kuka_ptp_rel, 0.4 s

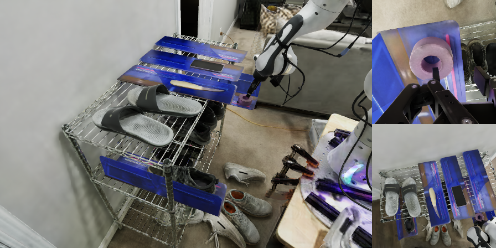R joints -53 46 13 -122 -4 177 -40, 471 -359 -51, 23 -3 -97, -1 100 -4, 48. Camera 232 658 641, 40 -60 -69, -83 -55 0

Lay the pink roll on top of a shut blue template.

PTP_REL {A1 -0.26, A2 0.35, A3 0.30, A4 0.25, A5 -0.14, A6 -0.05, A7 -0.30}
GRIP(48.2)
